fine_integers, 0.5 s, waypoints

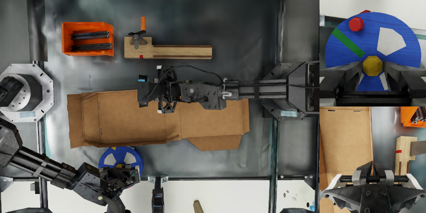R 11 9 46, 7 43 -90, 100 1 9, 2. L -267 134 57, 0 -1 -100, -13 99 -1, 30. Camera -22 5 864, -3 -1 -100, 0 -100 1
1061,947,4637,-19686,-20384,-5441,247,-26661,13412,5658,-2073,31322,-205,2980

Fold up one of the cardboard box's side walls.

962,659,4047,-19665,-20616,-5328,0,-26851,13630,5488,-2094,31308,-180,4842
